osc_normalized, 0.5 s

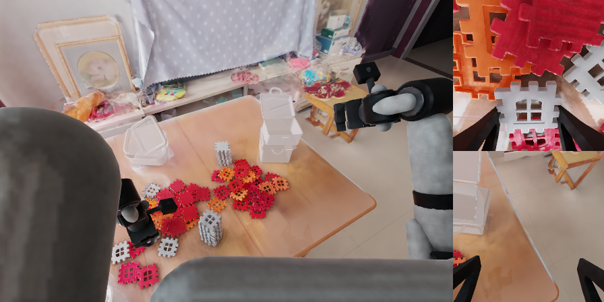R 546 -271 318, 73 -13 -68, 2 -98 21, 89. L 341 307 16, -1 0 -100, -82 -57 1, 52. Base. Camera 63 61 681, 69 1 -72, 2 -100 0

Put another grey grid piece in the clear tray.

[0.000, 0.000, 0.000, 0.000, 0.000, 0.000, -0.98, 0.000, -0.038, 0.122, -0.021, -0.010, -0.051, -0.03, 0.000, 0.000, 0.000]
